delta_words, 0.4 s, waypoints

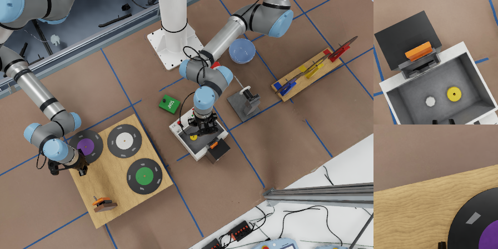R -486 1311 148, 1 100 -3, -30 3 95, 0. L 70 1240 326, 4 100 -7, -98 2 -22, 17. Camera 1445, 0 97 26, 100 0 0

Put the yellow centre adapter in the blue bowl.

R tipaway 0 open 1 L left 38 down 89 near 14 ccw 3 open 33
